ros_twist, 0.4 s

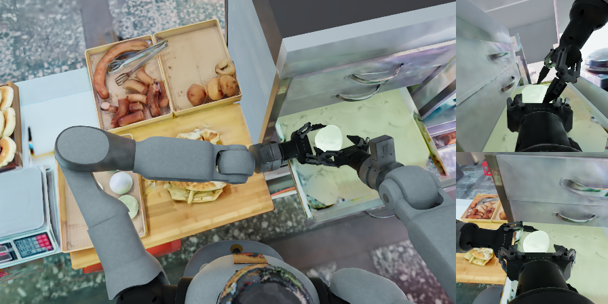R 392 -237 408, 62 22 -75, 32 -95 0, 98. L 404 -247 394, 31 -93 -22, -94 -26 -21, 74. Camera 91 46 1241, 31 0 -95, -1 -100 0

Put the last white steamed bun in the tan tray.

right_twist: {linear: {x: -0.055, y: -0.018, z: 0.082}, angular: {x: 0.00, y: 0.00, z: 0.00}}
right_gripper: {position: 0.098}
left_twist: {linear: {x: 0.000, y: 0.000, z: 0.000}, angular: {x: 0.00, y: 0.00, z: 0.00}}
left_gripper: {position: 0.073}
